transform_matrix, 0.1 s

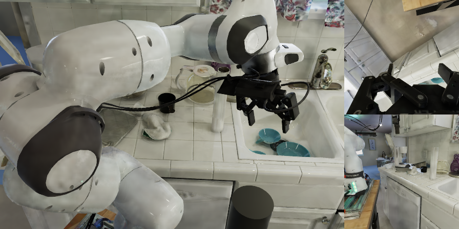R 294 -212 549, 0 -28 -96, 20 94 -27, 88. Camera -381 -305 1095, 69 37 -62, 48 -88 0
matrix: -0.981 0.196 0.004 0.294 0.188 0.941 -0.281 -0.212 -0.058 -0.275 -0.960 0.549; gripper: 0.088

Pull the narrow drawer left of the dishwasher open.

matrix: -0.980 0.198 0.008 0.339 0.178 0.895 -0.409 -0.190 -0.088 -0.399 -0.913 0.542
